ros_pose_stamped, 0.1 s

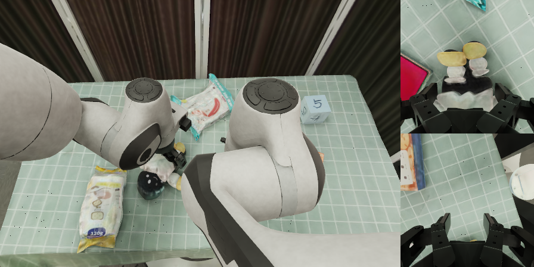R 337 -79 172, 0 0 -100, -95 30 0, 50. L 435 119 46, 1 -1 -100, -54 -84 0, 85. Camera 133 -2 756, 48 3 -88, 6 -100 0
right_pose: {position: {x: 0.3373, y: -0.0789, z: 0.1716}, orientation: {x: 0.591, y: -0.807, z: 0.001, w: 0.000}}
right_gripper: {position: 0.0498}
left_pose: {position: {x: 0.4354, y: 0.1188, z: 0.0463}, orientation: {x: 0.960, y: -0.281, z: 0.005, w: 0.002}}
left_gripper: {position: 0.0846}

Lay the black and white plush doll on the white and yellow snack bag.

right_pose: {position: {x: 0.3372, y: -0.0789, z: 0.1715}, orientation: {x: 0.591, y: -0.807, z: 0.001, w: 0.000}}
right_gripper: {position: 0.0500}
left_pose: {position: {x: 0.4377, y: 0.1159, z: 0.0249}, orientation: {x: 0.961, y: -0.276, z: 0.002, w: -0.002}}
left_gripper: {position: 0.0845}
